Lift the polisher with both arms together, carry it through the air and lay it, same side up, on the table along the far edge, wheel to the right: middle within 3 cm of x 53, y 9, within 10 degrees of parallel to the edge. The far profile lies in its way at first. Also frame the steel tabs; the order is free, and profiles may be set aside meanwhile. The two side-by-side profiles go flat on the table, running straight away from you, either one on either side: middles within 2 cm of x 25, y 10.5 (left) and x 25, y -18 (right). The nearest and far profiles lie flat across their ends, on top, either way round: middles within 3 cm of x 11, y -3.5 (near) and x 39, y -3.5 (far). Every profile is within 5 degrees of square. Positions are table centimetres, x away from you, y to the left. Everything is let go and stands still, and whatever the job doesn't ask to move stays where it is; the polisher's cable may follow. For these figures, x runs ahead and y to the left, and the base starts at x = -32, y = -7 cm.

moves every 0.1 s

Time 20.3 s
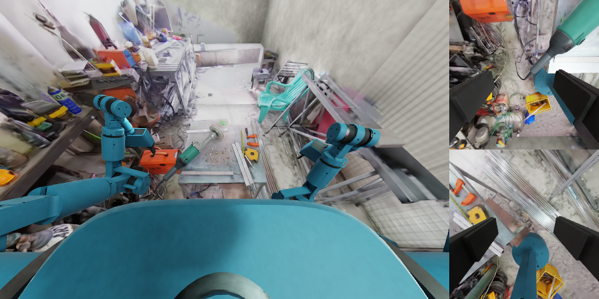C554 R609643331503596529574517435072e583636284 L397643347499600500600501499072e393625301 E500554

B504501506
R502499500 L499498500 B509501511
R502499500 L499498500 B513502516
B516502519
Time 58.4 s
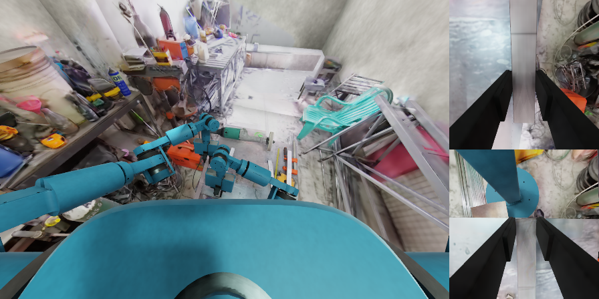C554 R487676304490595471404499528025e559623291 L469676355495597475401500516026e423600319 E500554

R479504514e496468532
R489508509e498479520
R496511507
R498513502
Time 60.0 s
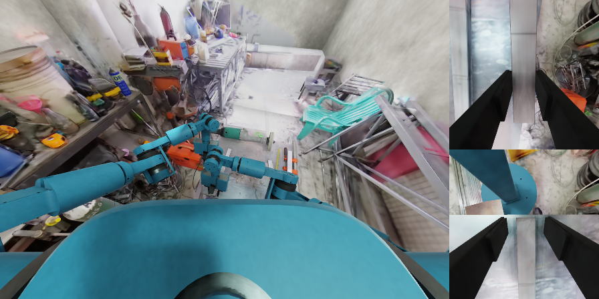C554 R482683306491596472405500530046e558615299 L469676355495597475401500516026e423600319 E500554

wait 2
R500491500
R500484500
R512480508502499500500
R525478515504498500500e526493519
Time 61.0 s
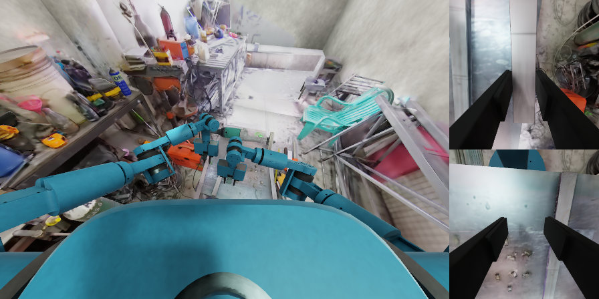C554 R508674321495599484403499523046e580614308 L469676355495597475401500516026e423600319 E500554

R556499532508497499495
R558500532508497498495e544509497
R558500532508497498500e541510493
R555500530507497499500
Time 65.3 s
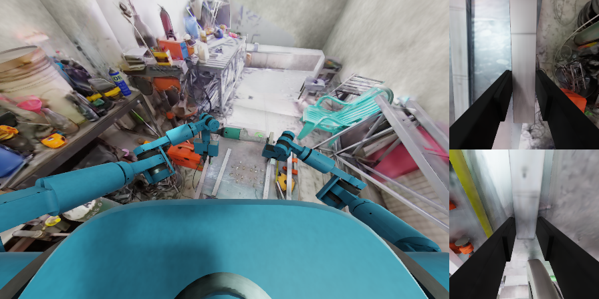C554 R575683363504598517404499529026e624621298 L469676355495597475401500516026e423600319 E500554

R499505501500500500519
R500501500500500500519e497504497
R500500500500500500514e497503498
hold
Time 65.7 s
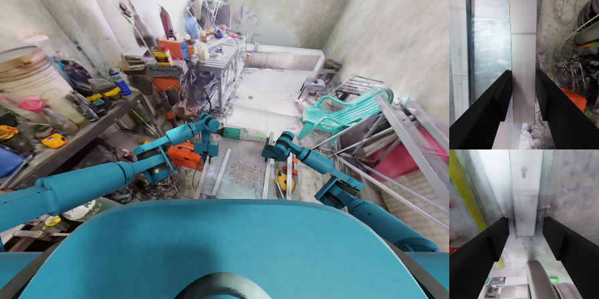C554 R574684363504598517404499529043e623622298 L469676355495597475401500516026e422600319 E500554

hold
hold
R500492500 L502500495500495500490
R501485500 L504499490500491500490
R508474498499500501500 L509499481500483500490
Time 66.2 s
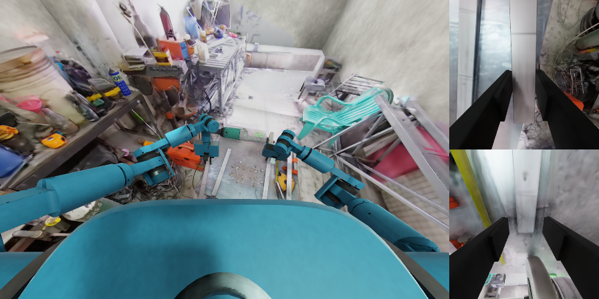C554 R575680362504599516404499529043e624621298 L471676352498597475400499505026e421604316 E500554

R516465495498500501500 L512499474500475500490
R536473489495500502500 L515500467500470499490
R552484483492500503500e529498487 L517500461499466499490
R551489484492501502500e524500485 L517500459499465499490
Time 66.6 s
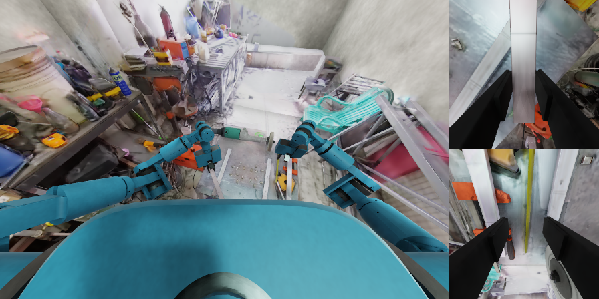C554 R592669357502600508404499529043e634618296 L478675337510597477410499456026e417619306 E500554

R543491486493501502500 L518500459500465499490
R531494490495500502500 L518500459500465499490
R519496494 L519499459499465499490e503531461
R509498498 L517500464499469499490e503524465
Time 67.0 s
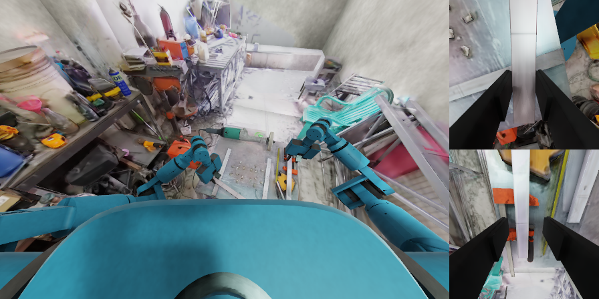C554 R603667354500600501404499529043e641616293 L485675321521597486447499415026e418634290 E500554

L513502470500473499490
L509504479500481499490
L506505485499490500490
L503509492499495500490
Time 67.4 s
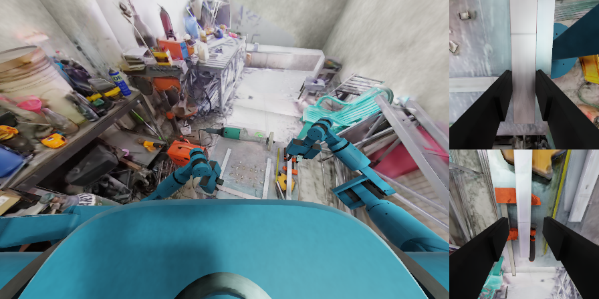C554 R604667354500600502404499529043e641616293 L489677314524597491470499405026e420640279 E500554

L503513495e493503496
L501514497e492502499
L499513499
L499506499500500501522
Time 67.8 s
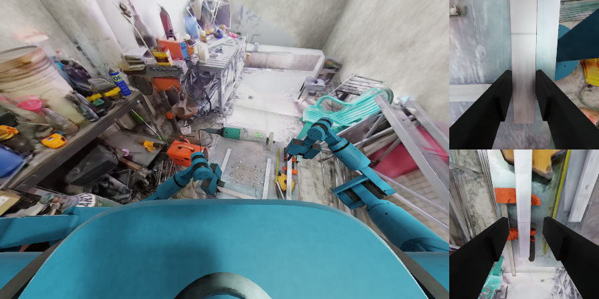C554 R604667354500600502404499529043e641616293 L490682313525596492470499404028e418641278 E500554

L499501500500500501522
L501500500500500500517
L500500500
hold
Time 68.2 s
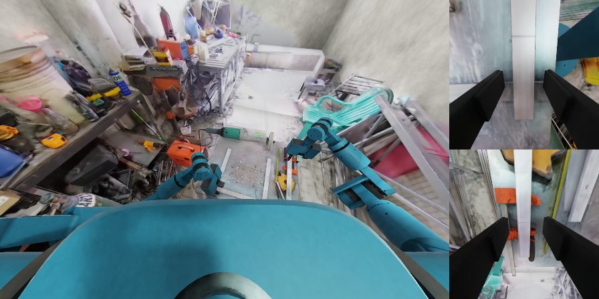C554 R604667354500600502404499529043e641616293 L489682312524597491470499405047e418641278 E500554

hold
R501509500 L500491500
R501518501 L500484500
R502524500 L491473508
R502525500 L481466516
